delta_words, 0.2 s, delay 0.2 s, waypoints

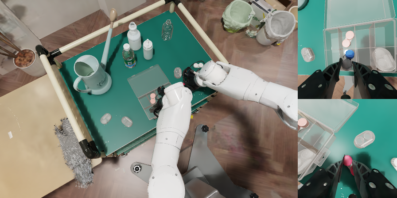R 180 923 352, -29 94 17, 51 0 86, 28. L 46 886 209, -21 98 6, 90 16 40, 29. Camera 940, -1 96 28, 100 1 0

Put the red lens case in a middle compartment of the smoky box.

R right 1 near 1 tipaway 0 close 28 L right 1 down 2 tipaway 0 open 9
